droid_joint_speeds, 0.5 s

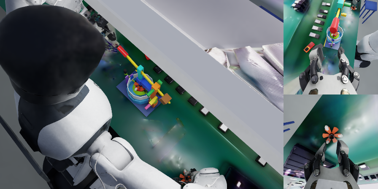R joints 74 -34 -131 -103 -120 -9 -29, 185 -538 65, -9 7 -99, 62 78 0, 34. L joints -68 -81 117 -118 16 -28 72, 344 204 324, 19 -81 -56, -97 -24 2, 46. Camera 54 -318 1131, 24 25 -94, 71 -70 0

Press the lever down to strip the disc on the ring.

[0.00, 0.00, 0.00, 0.00, 0.00, 0.00, 0.00, 0.71, -0.08, 0.12, -0.32, 0.14, 0.17, -0.19, -0.12, 0.62]
